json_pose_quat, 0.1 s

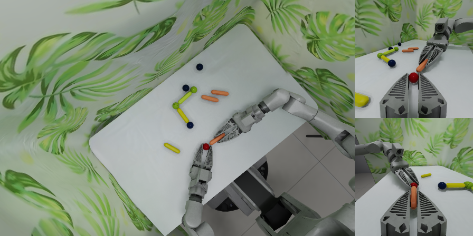R 376 -35 35, 10 93 -35, 99 -12 -2, 22. L 382 37 25, 46 -75 -48, -85 -52 -1, 33. Camera 520 95 1160, 5 -5 -100, -68 -74 0
{"right": {"position": [0.376, -0.035, 0.035], "rotation": [0.384, -0.619, -0.541, -0.420], "gripper": 0.022}, "left": {"position": [0.382, 0.037, 0.025], "rotation": [0.246, 0.750, -0.422, 0.446], "gripper": 0.033}}

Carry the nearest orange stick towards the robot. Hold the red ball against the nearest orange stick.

{"right": {"position": [0.384, -0.039, 0.026], "rotation": [0.380, -0.613, -0.551, -0.421], "gripper": 0.011}, "left": {"position": [0.382, 0.038, 0.025], "rotation": [0.246, 0.750, -0.423, 0.446], "gripper": 0.023}}
